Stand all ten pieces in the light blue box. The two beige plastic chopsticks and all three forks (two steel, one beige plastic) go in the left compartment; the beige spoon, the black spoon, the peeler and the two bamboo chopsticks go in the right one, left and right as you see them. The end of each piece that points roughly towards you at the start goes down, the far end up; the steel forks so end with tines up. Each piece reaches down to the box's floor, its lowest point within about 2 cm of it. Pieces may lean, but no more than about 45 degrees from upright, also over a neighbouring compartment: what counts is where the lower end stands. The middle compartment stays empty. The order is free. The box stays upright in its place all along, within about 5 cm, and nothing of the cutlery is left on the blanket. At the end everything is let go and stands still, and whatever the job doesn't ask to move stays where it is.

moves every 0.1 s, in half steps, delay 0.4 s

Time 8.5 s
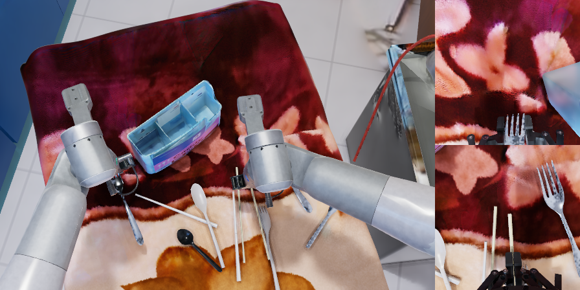C569 R514760331495598520598501519000e586675281 L448754334493596526591496540021e431683243

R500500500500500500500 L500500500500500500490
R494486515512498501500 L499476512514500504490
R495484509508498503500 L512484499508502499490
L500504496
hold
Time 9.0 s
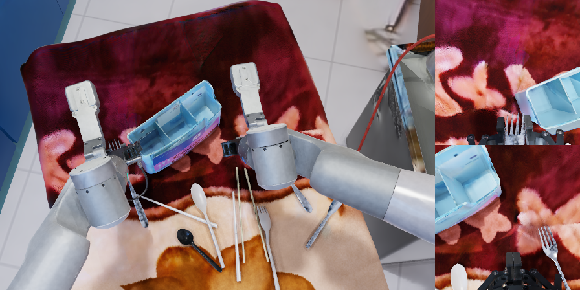C569 R509746346487589544597502524000e589671283 L452736339489583555594490534021e423685232

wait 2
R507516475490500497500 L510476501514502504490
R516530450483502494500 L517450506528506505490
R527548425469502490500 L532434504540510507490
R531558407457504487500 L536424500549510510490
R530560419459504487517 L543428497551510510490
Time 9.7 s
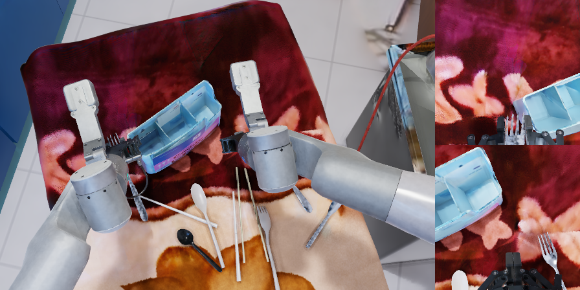C569 R509745346486587547597502525000e590671283 L452732340488579560594489533021e422685230

R520558430465502490517 L541434497549510508490
R515552455479502493514 L534444502549510508490
R507546475488502497500 L529450507549510510490e509518473
R504526486494500497500 L518472516541508509490e516520484
R501510494 L509488523534506506490
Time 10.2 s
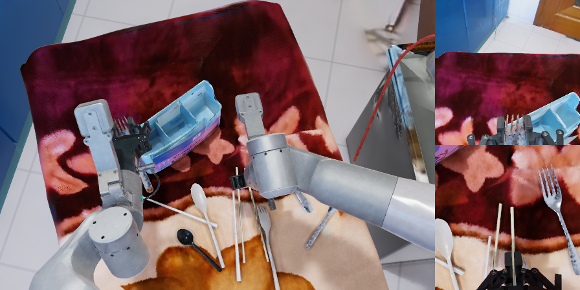C569 R515757327495598518597501522008e589674281 L459712342488546588597485521021e419686222

L500514532526504505490
Re499490508 L500538538518504504490
Re501488508 L501562524508502503490
R502496504 L503572508
L508584497
